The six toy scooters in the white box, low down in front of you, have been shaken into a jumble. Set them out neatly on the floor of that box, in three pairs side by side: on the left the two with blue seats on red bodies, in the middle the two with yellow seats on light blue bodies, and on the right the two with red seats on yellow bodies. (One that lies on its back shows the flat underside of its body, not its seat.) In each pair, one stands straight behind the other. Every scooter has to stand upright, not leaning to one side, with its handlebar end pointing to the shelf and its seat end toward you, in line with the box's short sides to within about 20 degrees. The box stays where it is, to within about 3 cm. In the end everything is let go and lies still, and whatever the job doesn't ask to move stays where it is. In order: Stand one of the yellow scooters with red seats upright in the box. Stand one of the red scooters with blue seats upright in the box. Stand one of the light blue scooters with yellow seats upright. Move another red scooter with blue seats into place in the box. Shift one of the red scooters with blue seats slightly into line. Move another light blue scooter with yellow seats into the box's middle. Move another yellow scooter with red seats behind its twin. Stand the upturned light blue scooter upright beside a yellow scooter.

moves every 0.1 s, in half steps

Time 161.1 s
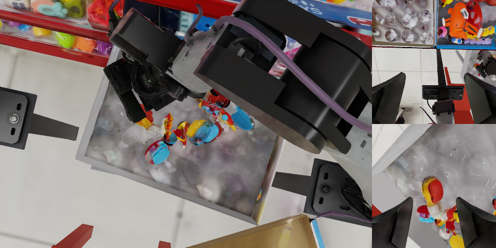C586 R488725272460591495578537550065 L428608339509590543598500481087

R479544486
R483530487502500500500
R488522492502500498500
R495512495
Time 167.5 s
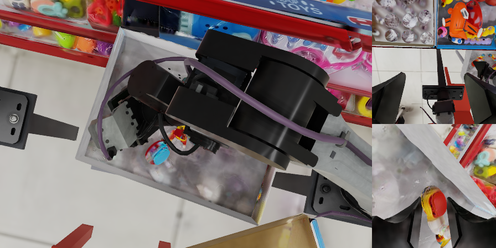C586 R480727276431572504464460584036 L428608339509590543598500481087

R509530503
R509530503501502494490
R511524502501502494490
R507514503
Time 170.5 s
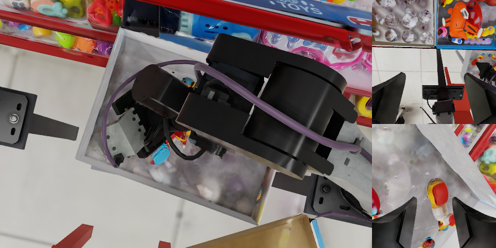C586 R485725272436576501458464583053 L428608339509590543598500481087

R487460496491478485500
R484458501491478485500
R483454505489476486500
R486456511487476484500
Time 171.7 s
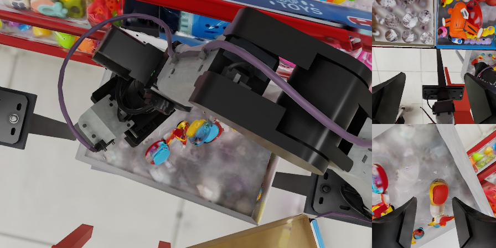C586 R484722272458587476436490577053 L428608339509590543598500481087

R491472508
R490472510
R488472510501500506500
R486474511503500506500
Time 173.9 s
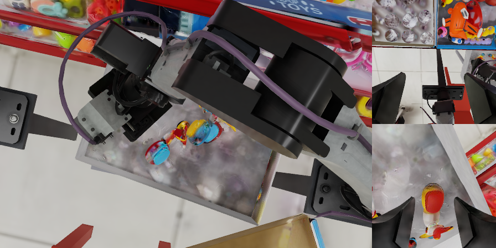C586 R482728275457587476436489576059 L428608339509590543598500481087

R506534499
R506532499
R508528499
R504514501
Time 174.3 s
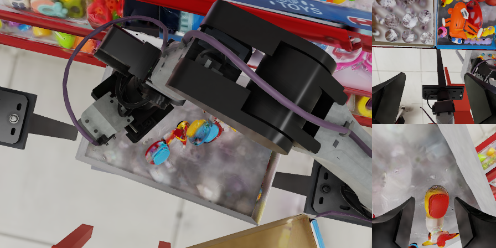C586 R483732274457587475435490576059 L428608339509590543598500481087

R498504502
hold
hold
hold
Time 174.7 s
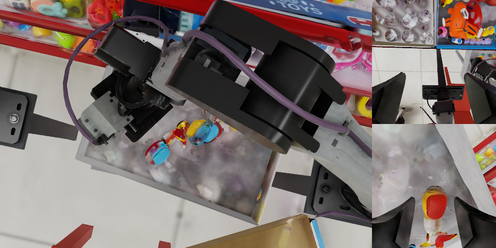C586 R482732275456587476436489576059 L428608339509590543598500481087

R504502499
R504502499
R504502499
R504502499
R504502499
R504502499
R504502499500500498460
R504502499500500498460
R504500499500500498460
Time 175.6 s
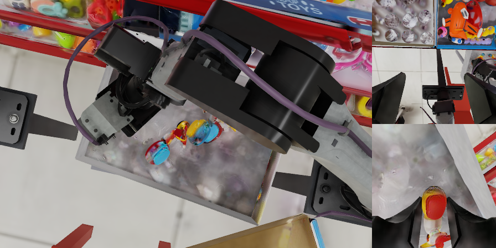C586 R482732275456587476436489576035 L428608339509590543598500481087

R504500499500500498466
R504500499500500498466
R502500500500500498466
R491480506503500504490
R479460510506498511490
R487430504503494508490
R494398499503488506490
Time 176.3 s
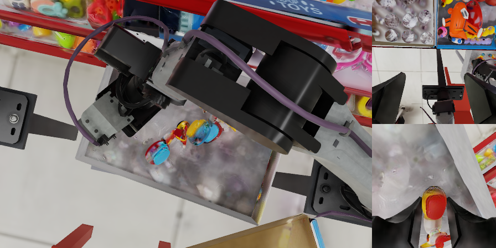C586 R482730275457587476435488575035 L428608339509590543598500481087

R513364481500482500490
R532350466497478494490
R568378429494472491490
R597410397492466489490
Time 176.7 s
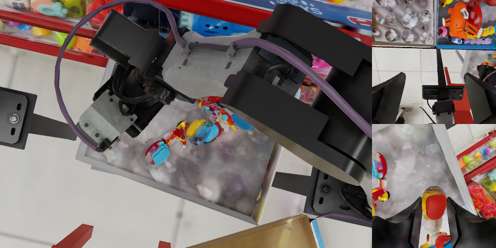C586 R486710273458587475428486568035 L428608339509590543598500481087

R619450373490462488490
R616468365488458490490
R604476369491458496490
R597480375492460499490
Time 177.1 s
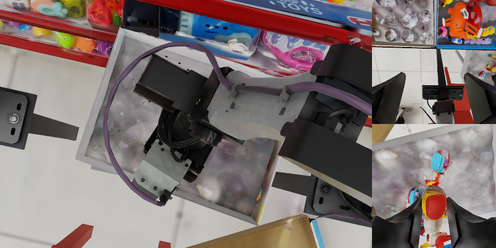C586 R506708254472589464416495554035 L428608339509590543598500481087

R592496382492460503490
R584512389493462505490
R544536419497466515490
R504550446500468522490
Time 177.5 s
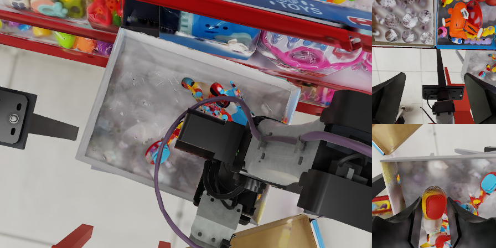C586 R522712238483589457407501537035 L428608339509590543598500481087

R490550467497476519490
R501544473496484509490
R502518479495490507490
R500504480495492507490
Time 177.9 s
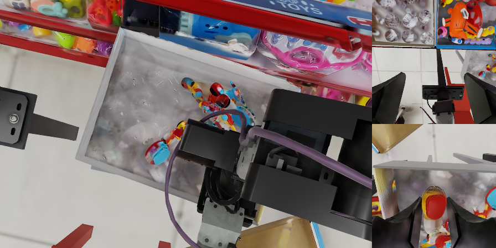C586 R522720236484588456405498531035 L428608339509590543598500481087

R499496482495494507490
R503496481495496505490
R507496481494496503490
R509496480494496501490
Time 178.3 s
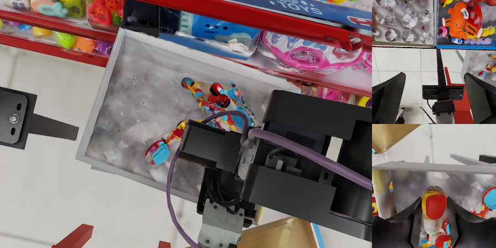C586 R522720236483588455405496530035 L428608339509590543598500481087

R505496483496496501490
R500496490
R499496496
R498496500
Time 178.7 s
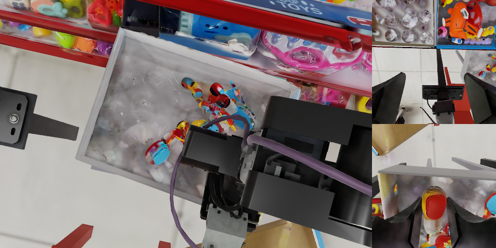C586 R523719234484587454404497528035 L428608339509590543598500481087

R496496503
R496496503
R496496503
R496496503
R496496503
R496498503
hold
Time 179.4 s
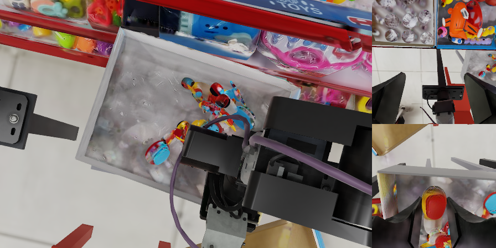C586 R523719234483587454404496528035 L428608339509590543598500481087

hold
hold
R491508504499502504490
R481518506500502510490
R484532503500502510490
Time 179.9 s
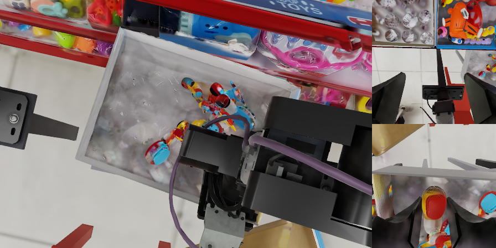C586 R520720234480587454404493528035 L428608339509590543598500481087

R494546501497502507490
R504552499
R504550501498502500490
R498544502
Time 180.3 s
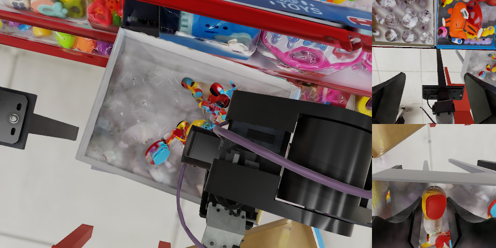C586 R522726234480586453404494529035 L428608339509590543598500481087

R494540503
R496534503500502500490
R502530502498502498490
R502522502
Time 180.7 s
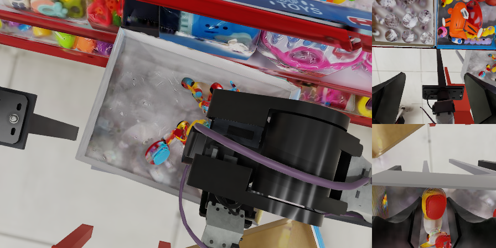C586 R522730234480586453405493529035 L428608339509590543598500481087

R502516502
R502514502
R502512500
R504512499
R504512499
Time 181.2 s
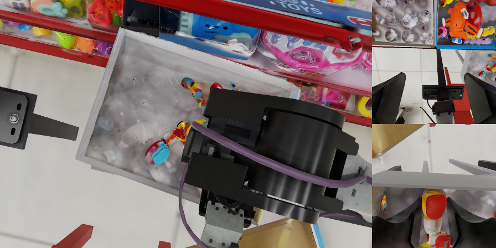C586 R522731234480586453405493529035 L428608339509590543598500481087

R504510501
R502506502
hold
hold
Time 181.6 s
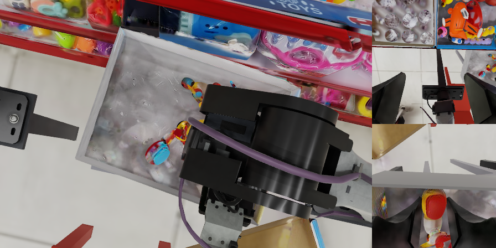C586 R522732234480586453405494530035 L428608339509590543598500481087

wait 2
R502502498502498500525
R500500500502498500525
R502500500502498498522
R502500500
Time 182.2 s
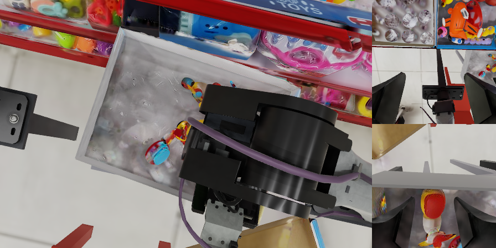C586 R522732234480586453405494530059 L428608339509590543598500481087

hold
R504500499
R506500499
R504490501500502498500
R504480501
R504462501500504500500
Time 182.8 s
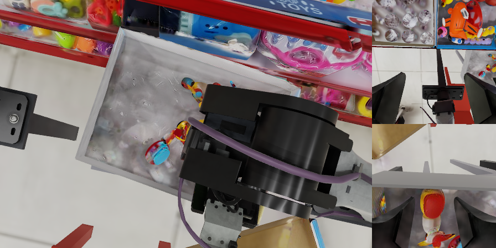C586 R522731234479586453405494530059 L428608339509590543598500481087

R498446502
R489430506499516506500
R483426509498528511500
R456428526493550519508
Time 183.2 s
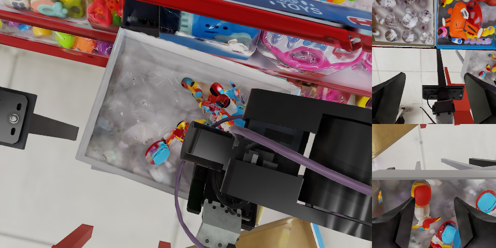C586 R518721235471585455407487535060 L428608339509590543598500481087

R429434545489570526508
R400450565482582534505
R374456576479584542500
R385470570477576539500
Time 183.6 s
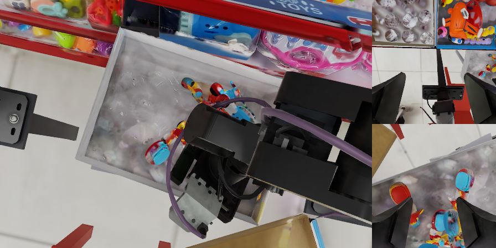C586 R509716243449578465428483567066 L428608339509590543598500481087

R403484558474566533500
R428492541478550524500
R445494532485536519500
R457488522491522518500
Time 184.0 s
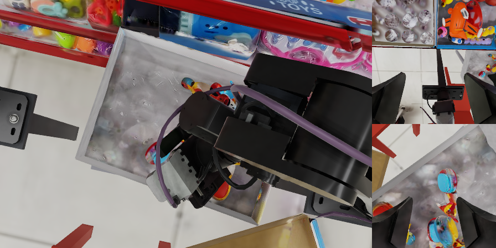C586 R503718247437572471446487583066 L428608339509590543598500481087

R465486519497514515500
R471484518499510514500
R474484515500506512500
R476486514500506512500
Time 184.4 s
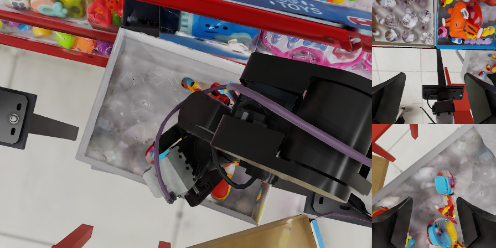C586 R501718248436571472449487585066 L428608339509590543598500481087

R476486514500506512500
R480488512500504510500
R485490509501502508500
R491494504
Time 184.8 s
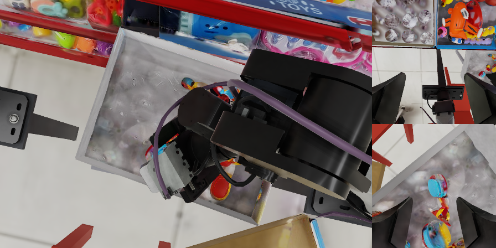C586 R499717250432568474452485586066 L428608339509590543598500481087

R496496501
hold
hold
hold
R498498502511492506500
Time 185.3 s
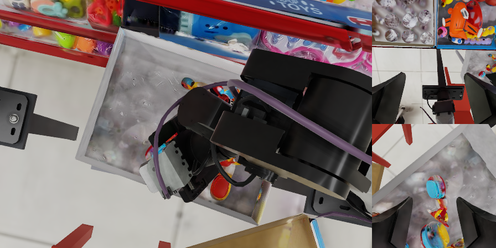C586 R498716250431568474452484586066 L428608339509590543598500481087

R493496505520484511500
R498496500531474515500
R505500495539464515500
R513502492535468512500
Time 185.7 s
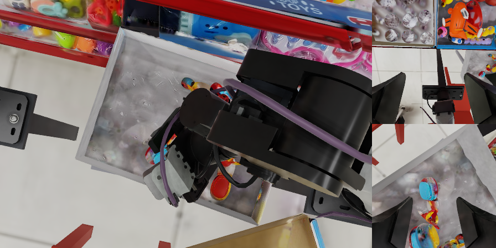C586 R497716251429566475446471579066 L428608339509590543598500481087

R512502490528474509500
R503514491519482505500
R493526495511490502500
R482544499508494501500
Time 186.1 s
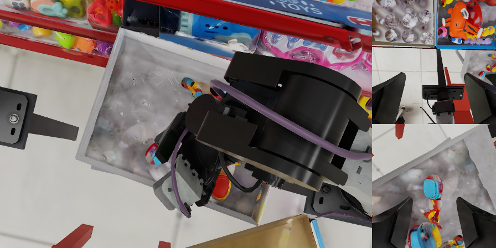C586 R498719250430567474441466573066 L428608339509590543598500481087

R470552505506496501500
R470550505506496501500
R476544504506496501500
R486532503506496499500
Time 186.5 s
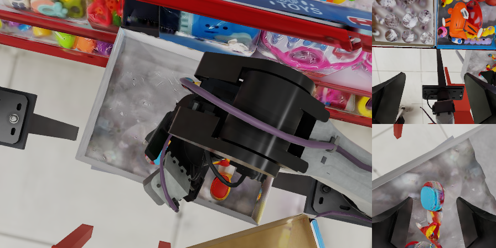C586 R494727251430566474440466572066 L428608339509590543598500481087

R492524499506496499500
R495514497506496499500
R499510496506496499500
R501506496506498499500
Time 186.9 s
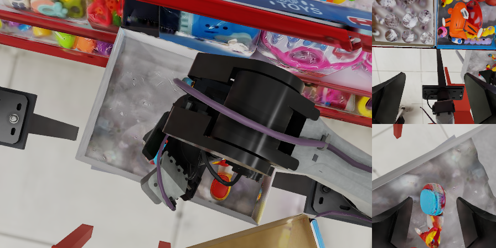C586 R493729251430566473440466572066 L428608339509590543598500481087

R502504498506498499500
R502504498506498499500
R502504498506498499500
R502504500
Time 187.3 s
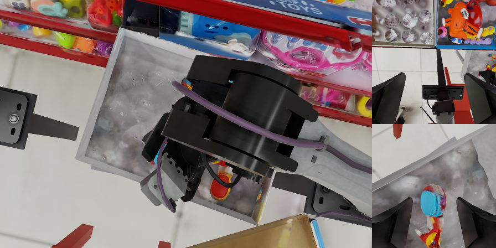C586 R493730251430566473439465571066 L428608339509590543598500481087

R502504502
R502502502
R504502501
R504502501
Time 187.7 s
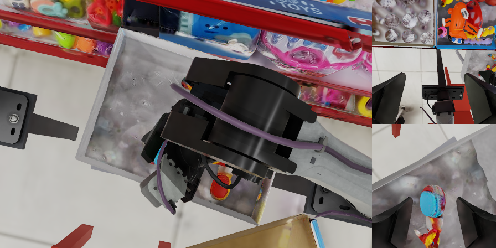C586 R493730251430567474439464571066 L428608339509590543598500481087

R504502501
R504502499
R504502499500500498460
R504502499500500498460
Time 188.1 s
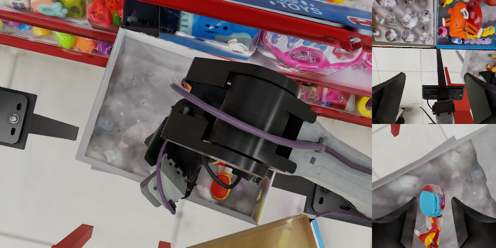C586 R493730251430567475439463570043 L428608339509590543598500481087

R502502500500500498460
R502502498498500498465
R504502497498500498465
R504502497498500498465
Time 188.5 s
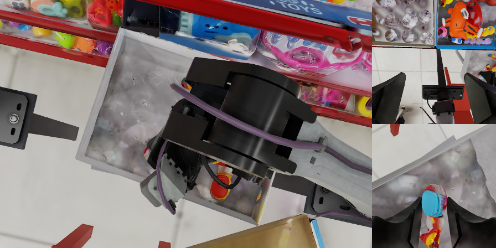C586 R493730251430567475439463570036 L428608339509590543598500481087

R494484501501500504490
R482466503502500510490
R484450503502498510490
R486434503501498508490
R486434501501496504490
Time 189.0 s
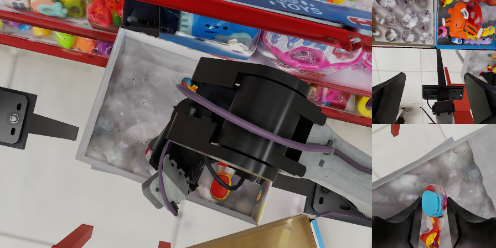C586 R493725251429566475440462570036 L428608339509590543598500481087

R488446500500492498490
R493466495496490489490
R499478492493486483490
R496482491492484481490
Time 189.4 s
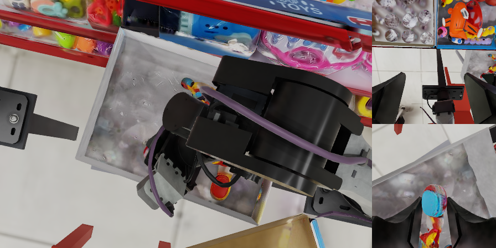C586 R493721251434570473435466568036 L428608339509590543598500481087

R486482492491482481490
R482480493491482481490
R482480491488480480490
R486480488486480478490
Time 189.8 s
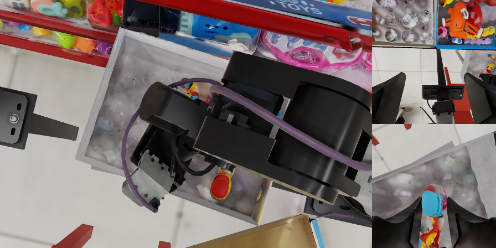C586 R490721252444576467427474564036 L428608339509590543598500481087

R487478486484480477490
R487478486483478475490
R487476484481478475490
R489476482479478475490
